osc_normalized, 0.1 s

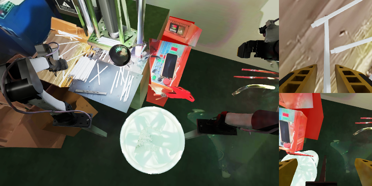R 269 -445 302, 47 1 -88, -1 -100 -1, 94. L 328 531 20, 48 15 -87, 30 -95 0, 27. Camera -146 20 838, 36 2 -93, 5 -100 0

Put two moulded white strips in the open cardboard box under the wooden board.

[0.000, 0.000, 0.000, 0.000, 0.000, 0.000, -1.00, 0.000, 0.000, 0.000, 0.000, 0.001, 0.003, 1.00]
